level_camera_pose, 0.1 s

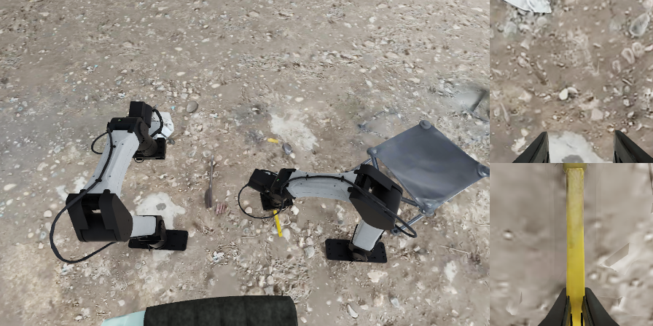R 102 914 323, -1 99 12, 98 -1 19, 10. L -310 781 454, -4 97 23, 100 3 4, 44. Camera 936, 0 88 48, 100 0 0
R526729331499599512598499519010 L422695363496597523600503504044

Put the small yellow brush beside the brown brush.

R526729331499599513598499519000 L421695361499597523600501501045
